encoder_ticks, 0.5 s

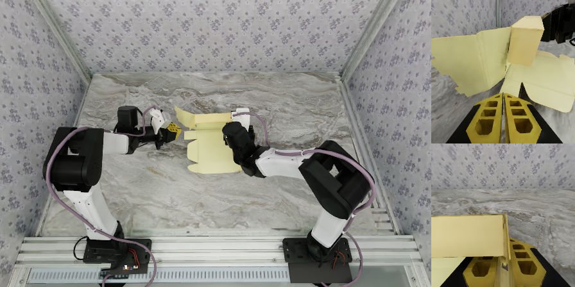R joints 42 102 49 23 36 20, 401 -72 110, 91 3 -41, 3 -100 -1, 5. L joints -4 110 48 23 59 32, 397 139 79, 35 -88 -33, -92 -38 5, 0. Camera -112 -3 855, 50 1 -86, 0 -100 -1
2531,3211,2608,2307,2461,2273,5,1997,3301,2600,2310,2723,2410,0

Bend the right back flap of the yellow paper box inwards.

2531,3211,2608,2306,2461,2273,0,1977,3399,2564,2481,2709,2413,0
